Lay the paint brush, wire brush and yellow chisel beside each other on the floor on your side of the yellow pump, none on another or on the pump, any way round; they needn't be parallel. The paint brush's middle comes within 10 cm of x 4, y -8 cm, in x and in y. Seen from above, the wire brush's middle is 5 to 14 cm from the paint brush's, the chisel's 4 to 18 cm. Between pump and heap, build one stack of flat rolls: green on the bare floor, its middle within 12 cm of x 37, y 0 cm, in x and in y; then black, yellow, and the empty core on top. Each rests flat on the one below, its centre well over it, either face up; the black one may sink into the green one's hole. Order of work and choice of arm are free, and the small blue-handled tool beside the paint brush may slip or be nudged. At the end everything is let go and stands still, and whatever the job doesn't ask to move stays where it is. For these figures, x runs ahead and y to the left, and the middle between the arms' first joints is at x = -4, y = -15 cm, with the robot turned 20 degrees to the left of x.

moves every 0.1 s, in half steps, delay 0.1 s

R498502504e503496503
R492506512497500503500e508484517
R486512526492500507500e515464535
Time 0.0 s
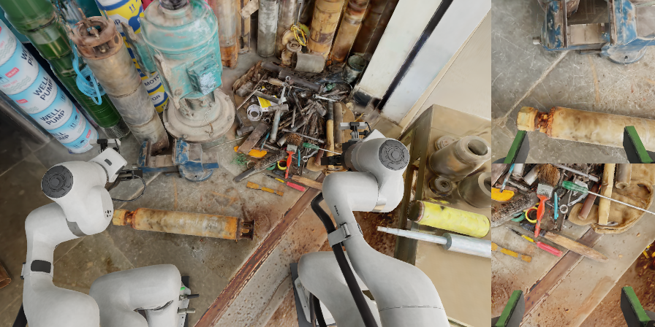C561 R572702365497589546600500506086e567656216 L389700352496587548600501508085e419657204

R475522544488502512500e524442562
R463532567484504517500e533418595
R450542589480504519500e541400627
R441554605477506522500e541390660
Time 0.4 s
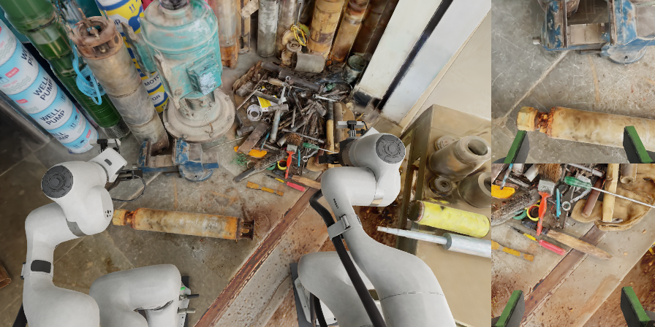C561 R570706369494591541600504505086e569650224 L389700352496587548600501508085e419657204

R435572618472508522500e533390687
R434590624469512519500e519398711
R433608627466514515500e503412728
R433624626466516511500e484430739
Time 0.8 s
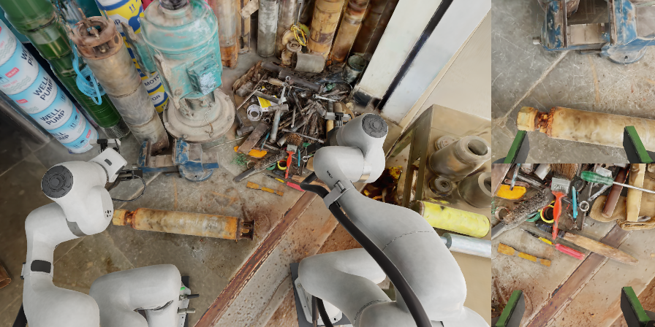C561 R561719383487595529599514500086e572637247 L389700352496587548600501508085e419657204

R433640621467518505500e468454743
R437650614470520499500e450478739
R439658604471520496500e435500728
R447660592475518493500e425520710
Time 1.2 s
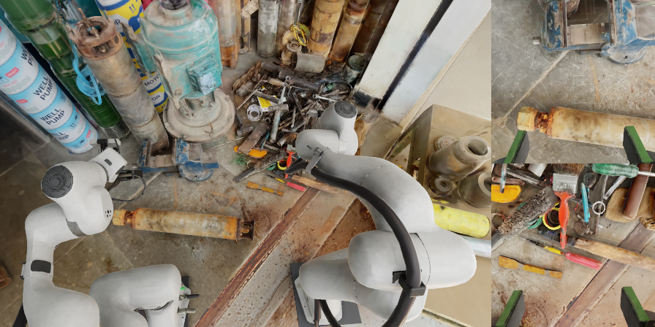C561 R552741397488598514599513489086e568631278 L389700352496587548600501508085e419657204

R454658580478518490500e419536690
R459648569482516487500e419548665
R465632557486514487500e421552638
R471610548491512487500e426552609
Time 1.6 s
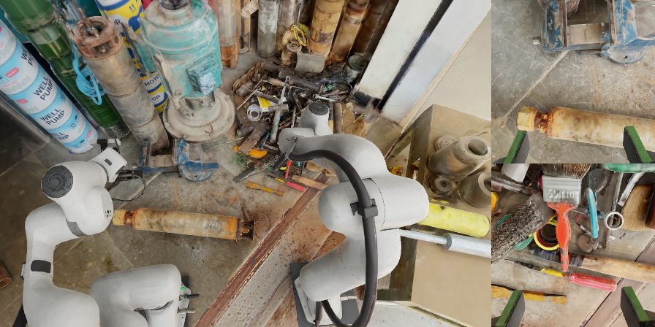C561 R547765405495600503598505482086e558635303 L389700352496587548600501508085e419657204

R478584538493510490500e439544580
R486554531496508494500e459532551
R494524523499508497500e476518529
R495504520503506499500
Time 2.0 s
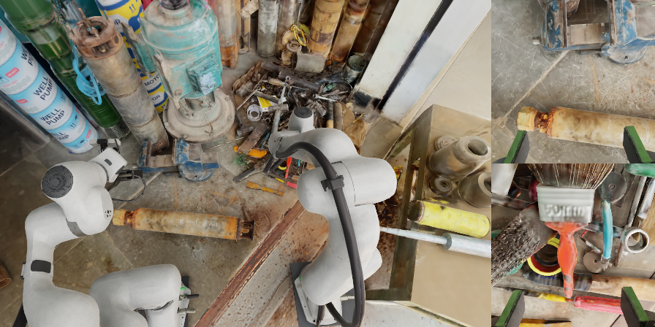C561 R545777408501600498598499479086e551641314 L389700352496587548600501508085e419657204

R493494515504506502500
R493492510
R492494507
R490494507
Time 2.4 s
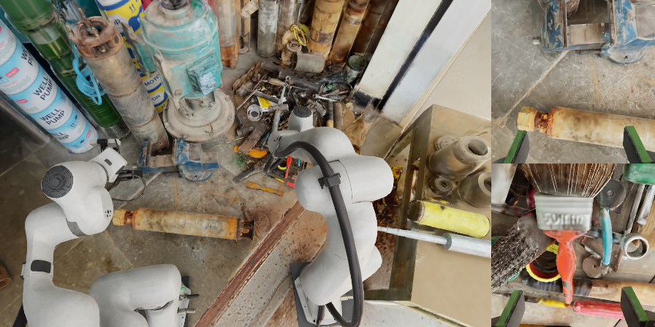C561 R545777409501600499598499478086e550641315 L389700352496587548600501508085e419657204

R491496505
R494496504
hold
hold
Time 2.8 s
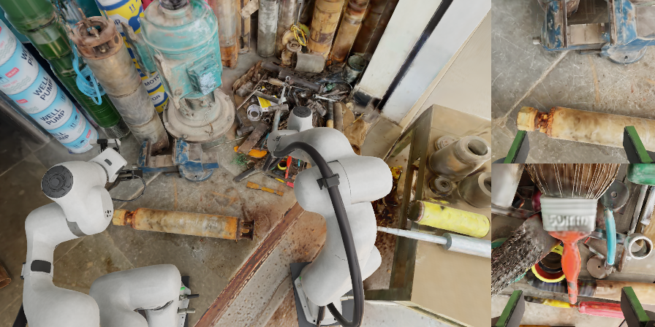C561 R544777410500600500597500477086e549641315 L389700352496587548600501508085e419657204

hold
hold
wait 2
R498518499500500500460
R496534500500500500460
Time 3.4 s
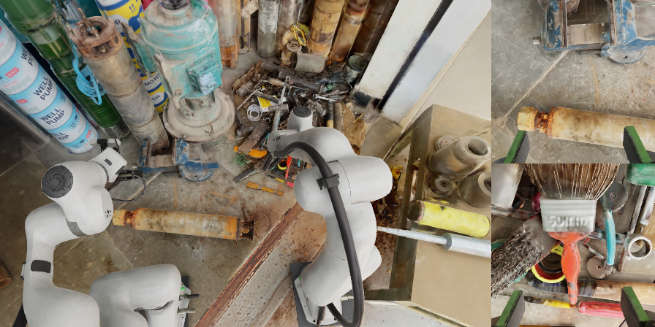C561 R544777410500600500597500476085e549642315 L389700352496587548600501508085e419657204

R498534499500500500460
R496544498498498499465
R497546497498496499479
R496546498500496500491
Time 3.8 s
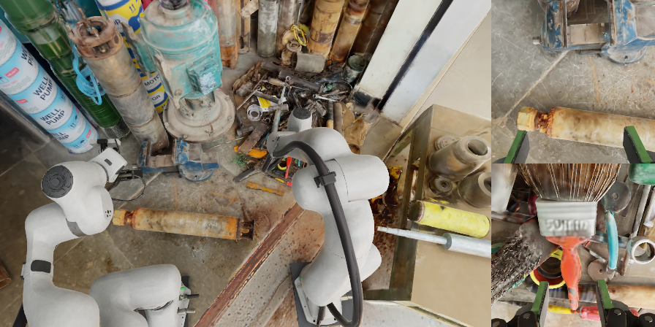C561 R544781410500600500597500475035e548643317 L389700352496587548600501508085e419657204

R498542499
R498530499
R499526497
R499524497
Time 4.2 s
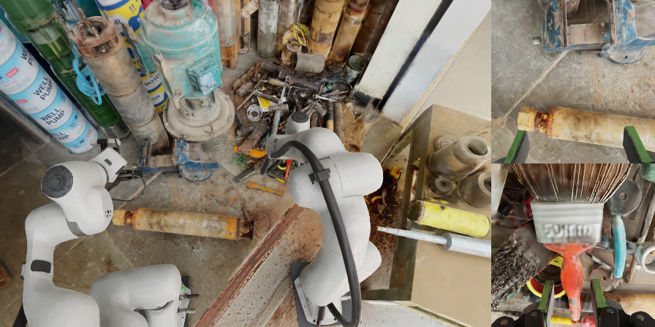C561 R543785410501600500597499475035e546645319 L390700352496587548600501508085e419657204

R499526497
R502528496
R502528496
R502522496
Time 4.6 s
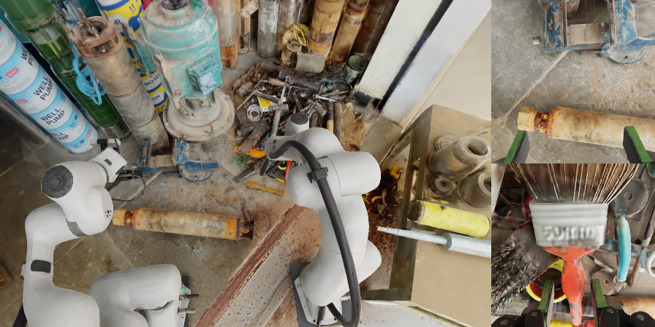C561 R543787410501600501597500475035e546646320 L390700352496587548600501508085e419657204

R502516496
R502512496
R502510496
R502510496
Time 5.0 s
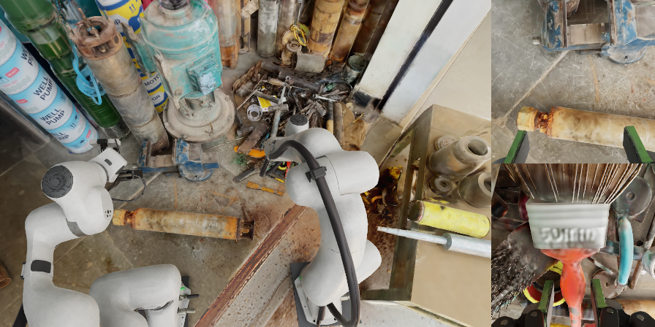C561 R543788410501600500597500475035e545646321 L390700352496587548600501508085e419657204

R502510496
R502508496
R501504498
hold
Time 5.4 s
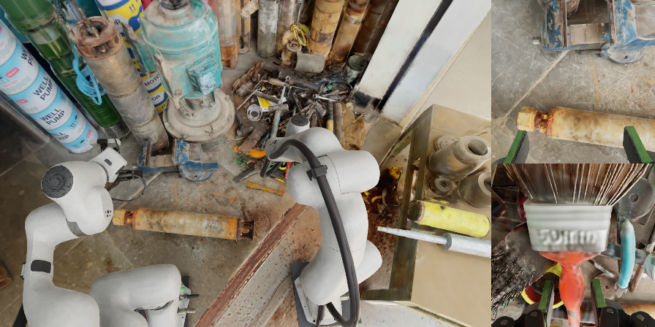C561 R544789409500600500597500477035e546647322 L390700352496587548600501508085e419657204

hold
hold
hold
R499498497500500500466
R499498497500500500466
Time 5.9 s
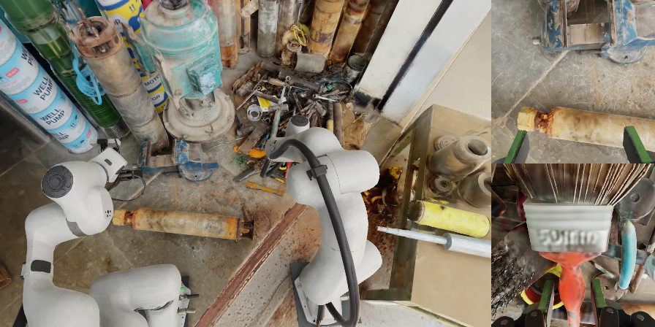C561 R544790409500600500597500477034e546647322 L390700352496587548600501508085e419657204

R499498497500500500467
R499498497500500500482
R501498498500500500486
R501498498500500500486
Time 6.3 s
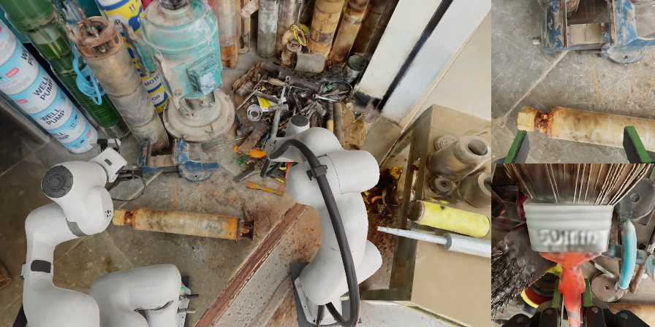C561 R544790409500600500597500477015e546647322 L390700352496587548600501508085e419657204

R499498497500500500486
hold
hold
hold
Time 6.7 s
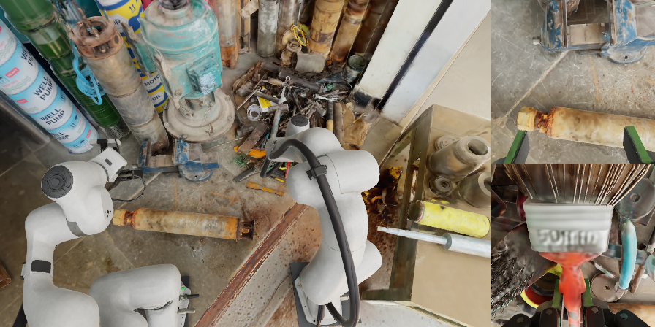C561 R543789409500600500597500477015e546646321 L390700352496587548600501508085e419657204

hold
R499466497
R499432497
R491392485498494499490
R487360470496490498490
R476370447494482499490
R468394426494478499490
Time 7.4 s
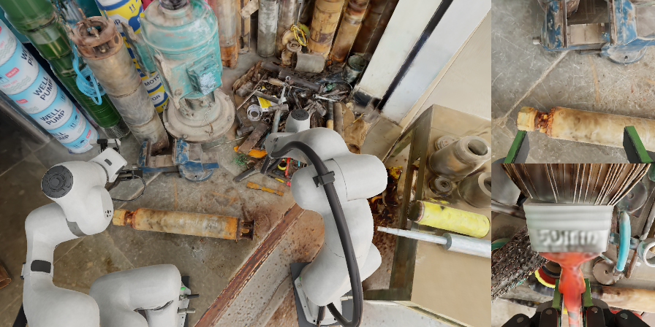C561 R541778409499600500598501481015e548642315 L390700352496587548600501508085e419657204

R467424414492474498490
R465456409493470497490
R465474409494466495490
R462484410494464495490
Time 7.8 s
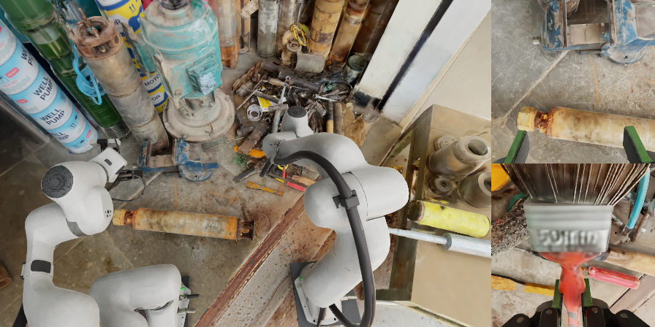C561 R533767396498600496600502496015e554635303 L390700352496587548600501508085e419657204

R462486410492462494490
R461482412492462494490
R462480414494462495490
R462478416494462495490
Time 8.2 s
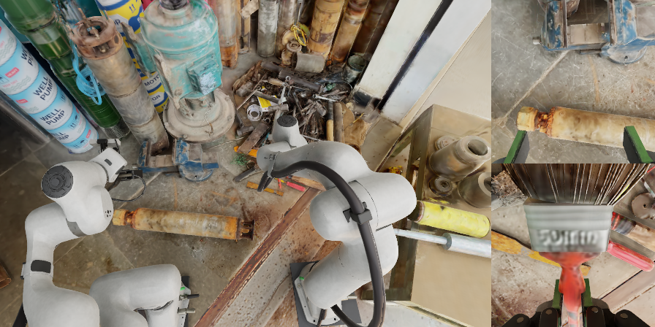C561 R525768383500600492599501515015e555633297 L390700352496587548600501508085e419657204

R462478414495462496490
R464478415495462496490
R464480415496462494490
R465480418494462493490
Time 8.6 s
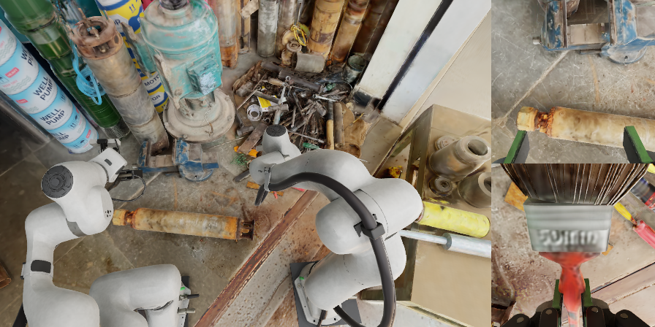C561 R517768370502599489594502533015e557632292 L390700352496587548600501508085e419657204

R464480420496464494490
R463480422496462494490
R465478422497462492490
R465478422497462492490
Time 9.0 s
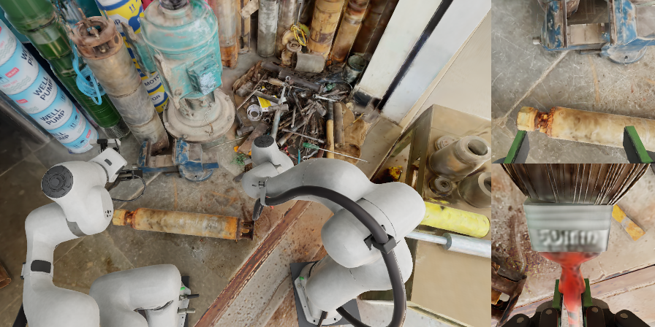C561 R509768357506599486586502550015e558631288 L390700352496587548600501508085e419657204

R465478422497462492490
R464480424498462490490
R464480426500462491490
R464480426500462491490
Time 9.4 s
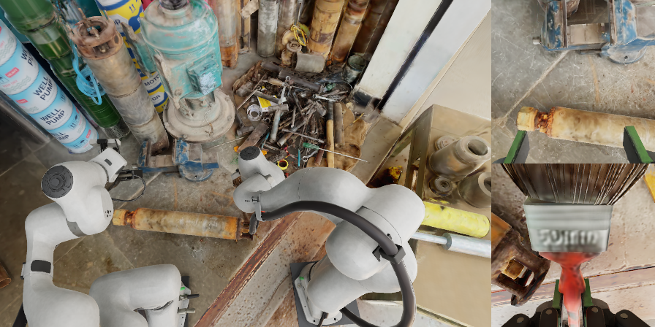C561 R501768344511598484575502566015e558631284 L390700352496587548600501508085e419657204

R464480426500462491490
R465480429500462491490
R464478430500462491490
R462478430500462491490
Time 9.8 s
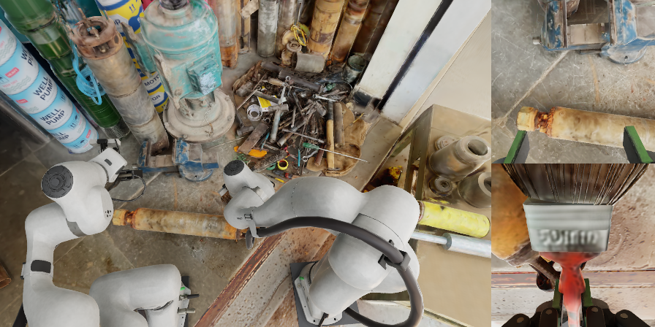C561 R494768331516597485562502579015e557631282 L390700352496587548600501508085e419657204

R461478431500464491490
R457480430500464491490
R455480431500464491490
R451480434500464491490
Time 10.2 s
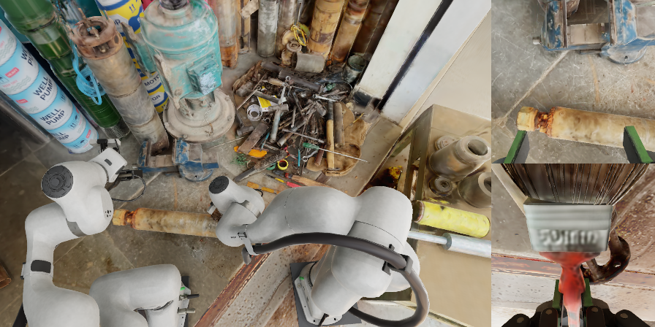C561 R488768319522597487546502589015e555631280 L390700352496587548600501508085e419657204

R448494436500464491490
R447508438500464491490
R447522443501466489490
R452548456501472489490
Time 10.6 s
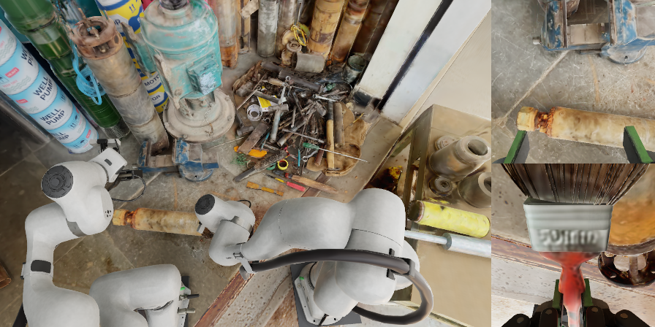C561 R482768306525596491529501596015e552631279 L390700352496587548600501508085e419657204

R455570468501478489490
R458584481502480492490
R465592495502486492490
R472590504503492495490
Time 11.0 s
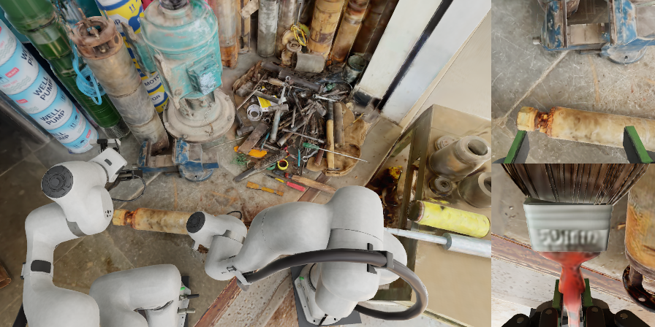C561 R479778299529596493519502598015e543633281 L390700352496587548600501508085e419657204

R474580512503496495490
R476566513504498495490
R477550516506498496490
R477540516506500496490
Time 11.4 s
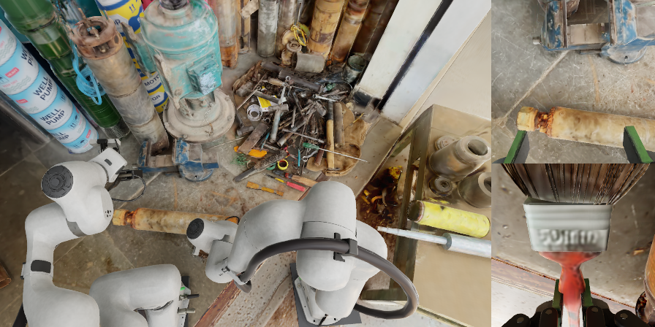C561 R478789299530595492517503599015e534636285 L390700352496587548600501508085e419657204

R479532517505500498490
R479528517505500498490
R481526518507500499490
R483524518507502499490
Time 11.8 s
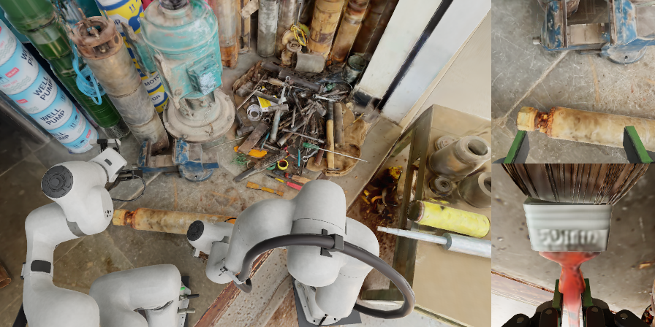C561 R478793298530595492516503599015e530638287 L390700352496587548600501508085e419657204

R483524518505502498490
R483526518505502498490
R483522518506500496490
R483518518506500496490
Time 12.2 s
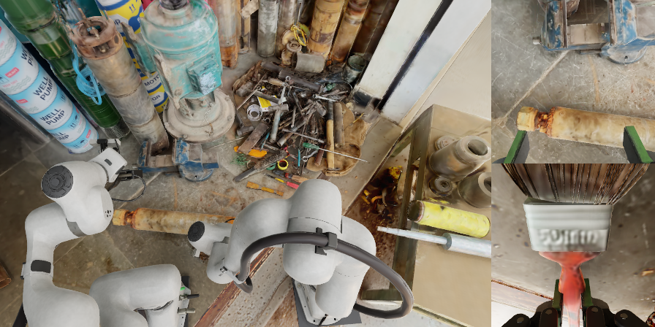C561 R478795299530595492516503599015e529639288 L390700352496587548600501508085e419657204

R481512518505502498490
R481510518505502498490
R484508517507502499490
R484508517505502498490
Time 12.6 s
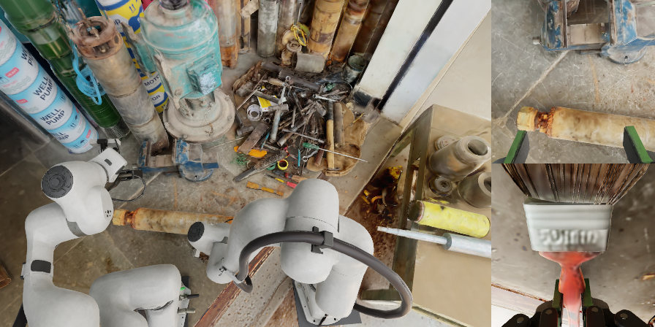C561 R477796299530595493516502599015e527640289 L390700352496587548600501508085e419657204

R485508513
R490506508503500499519
R496504505501500498519
R502500501501500498519
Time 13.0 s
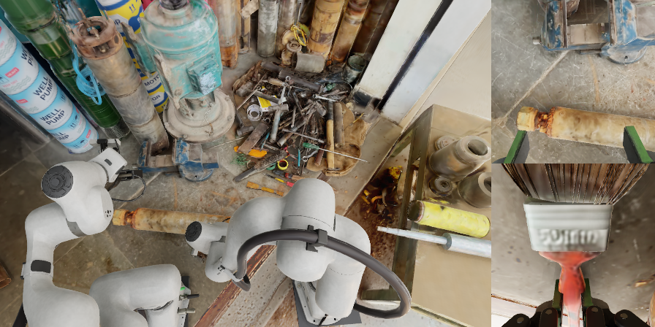C561 R475797301530595494517500599023e526641289 L390700352496587548600501508085e419657204

R503498499501500498510
R505496498
R505496498
R505496498
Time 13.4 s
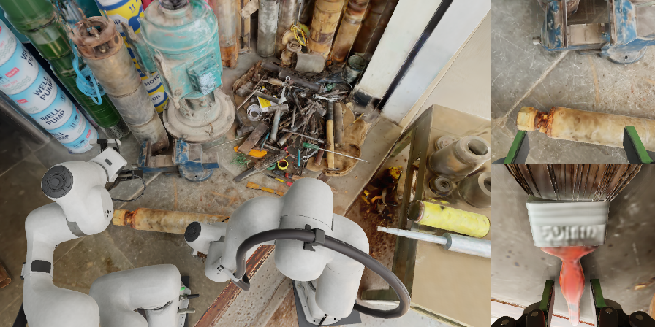C561 R475797301531595495517500599034e525641290 L390700352496587548600501508085e419657204

R504496500
R503496499
R502496501
R500496500
